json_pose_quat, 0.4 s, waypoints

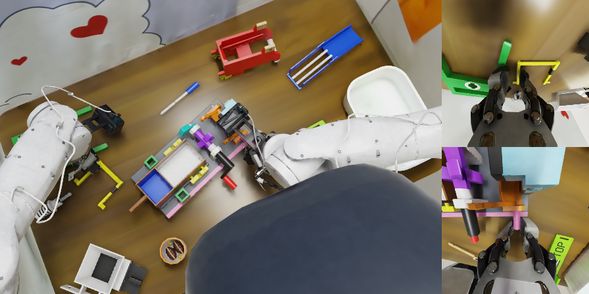R 345 -134 62, 40 11 -91, 33 -94 3, 13. L 474 243 26, -4 9 -100, -92 -40 1, 19. Camera 179 25 1030, 20 -9 -98, -42 -91 0
{"right": {"position": [0.345, -0.134, 0.062], "rotation": [0.022, -0.963, -0.165, -0.213], "gripper": 0.013}, "left": {"position": [0.474, 0.243, 0.026], "rotation": [0.024, -0.835, 0.548, 0.042], "gripper": 0.019}}

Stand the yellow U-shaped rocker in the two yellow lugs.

{"right": {"gripper": 0.000}, "left": {"position": [0.465, 0.238, 0.027], "rotation": [0.026, -0.833, 0.551, 0.039]}}
